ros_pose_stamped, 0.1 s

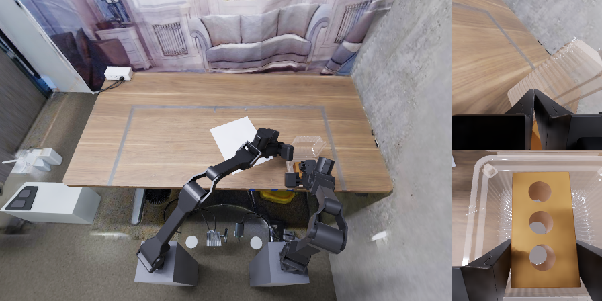R 336 -347 32, 55 1 -83, 2 -100 0, 48. L 443 -281 115, 36 -87 -33, -63 -49 60, 0. Camera -97 -13 977, 51 0 -86, 1 -100 0
right_pose: {position: {x: 0.3355, y: -0.3471, z: 0.0321}, orientation: {x: -0.957, y: -0.010, z: -0.290, w: 0.001}}
right_gripper: {position: 0.0483}
left_pose: {position: {x: 0.4432, y: -0.2809, z: 0.1152}, orientation: {x: 0.790, y: -0.198, z: 0.344, w: 0.467}}
left_gripper: {position: 0.0000}

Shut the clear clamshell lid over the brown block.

right_pose: {position: {x: 0.3342, y: -0.3451, z: 0.0307}, orientation: {x: -0.958, y: -0.013, z: -0.286, w: 0.006}}
right_gripper: {position: 0.0047}
left_pose: {position: {x: 0.4273, y: -0.2830, z: 0.1175}, orientation: {x: 0.793, y: -0.176, z: 0.320, w: 0.487}}
